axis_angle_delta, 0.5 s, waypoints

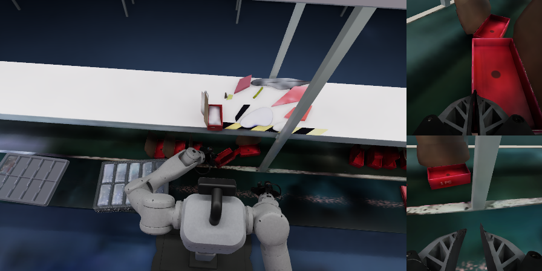R 299 -303 132, 78 -12 -62, -13 -99 4, 23. L 470 -29 94, 45 -61 -65, -79 -61 3, 3. Camera -174 42 1321, 54 2 -84, 7 -100 2

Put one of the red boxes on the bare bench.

right position: 0.0 0.0 0.0; rotation: -0.62 0.78 -0.05 0.1; gripper: 2.3
left position: -1.8 3.7 4.4; rotation: 0.04 -0.10 -0.99 9.4; gripper: 0.0
